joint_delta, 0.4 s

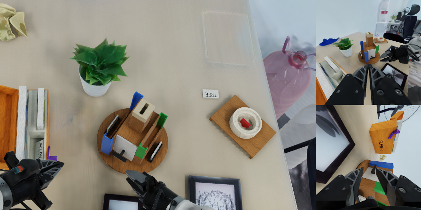R joints -83 -44 31 -120 -60 20 16, 354 23 72, 67 61 -42, 32 27 91, 34. L joints 41 20 -17 -128 -69 -1 -30, 334 218 230, 50 -71 -50, -82 -58 0, 0. Camera 11 193 1170, 45 -21 -87, -9 -98 19

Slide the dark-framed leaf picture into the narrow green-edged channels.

R572540490431525441703501
